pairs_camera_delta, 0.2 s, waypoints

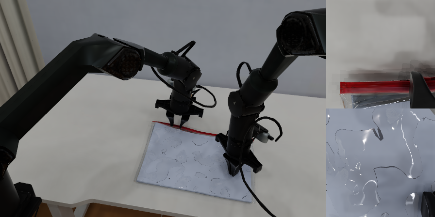R 193 168 777, 2 81 59, 56 48 -67, 0. L 43 45 915, -8 66 75, 97 22 -8, 17. Camera 635, 0 -78 -62

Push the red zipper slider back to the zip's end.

R: position x=+7 y=+26 z=+5 rotation rx=-1.1 ry=+0.6 rz=+0.4 | L: position x=+21 y=+11 z=+0 rotation rx=+0.2 ry=+1.2 rz=-0.3 grip=-1
